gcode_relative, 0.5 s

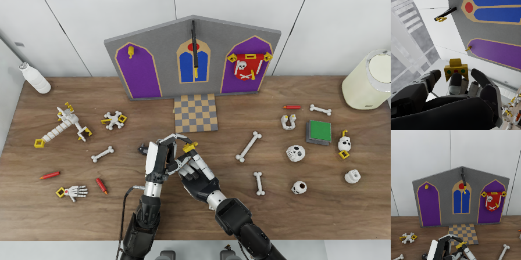R 411 12 127, 65 43 63, 59 24 -77, 52, tips -11 118 180, -8 191 174, -12 129 110, -34 125 105, -51 127 109. L 420 14 129, 22 -98 4, 78 20 59, 13, tips 51 139 168, 46 174 162, 41 131 105, 62 128 97, 78 128 96. Camera 149 0 849, 41 0 -91, -1 -100 0

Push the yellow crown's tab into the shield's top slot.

T1 G91 G1 X1.2 Y-0.1 Z1.0 A0.2 B-0.1 C0.3 S54.7
T2 G91 G1 X0.0 Y0.0 Z0.0 A0.0 B0.0 C0.0 S0.0
